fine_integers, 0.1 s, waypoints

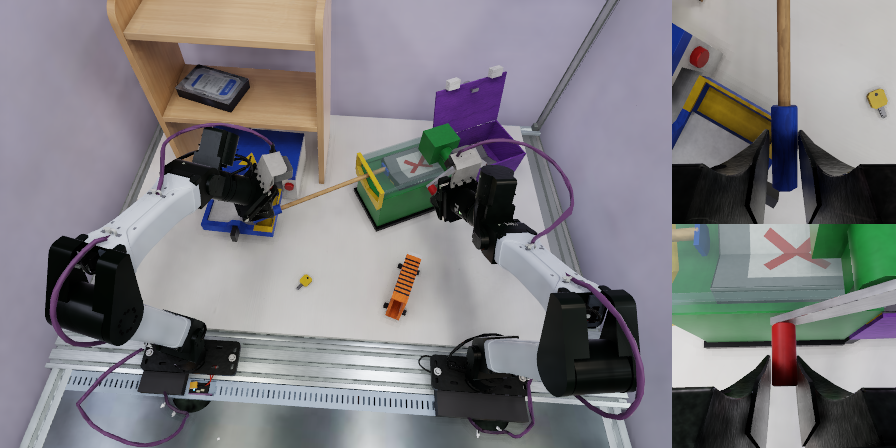R 363 -215 147, 80 39 -45, 43 -90 -1, 19. L 302 167 150, 35 -61 -71, -88 -47 -3, 21. Camera -180 0 888, 52 2 -85, 6 -100 2
36279,-21483,14749,-24298,-5473,-14930,1896,30200,16684,14969,22223,-13587,9378,2066

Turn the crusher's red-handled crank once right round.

38141,-23977,12807,-24047,-5308,-15192,0,30222,16733,14893,22312,-13483,9370,0
